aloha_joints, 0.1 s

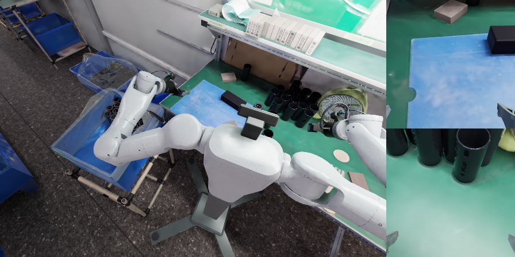R joints -30 19 34 -134 116 51 -21, 355 -306 180, 56 12 -82, 26 -97 4, 82. L joints 152 -37 -160 -120 -56 42 -38, 349 399 168, 74 -31 -60, -38 -93 1, 83. Camera -295 42 860, 51 23 -83, 40 -92 0
[2.654, -0.638, -2.791, -2.088, -0.971, 0.734, -0.662, 1.00, -0.519, 0.339, 0.593, -2.346, 2.020, 0.892, -0.358, 0.99]

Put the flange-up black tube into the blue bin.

[2.643, -0.621, -2.781, -2.115, -0.993, 0.766, -0.622, 0.92, -0.517, 0.330, 0.606, -2.351, 2.016, 0.925, -0.344, 0.91]
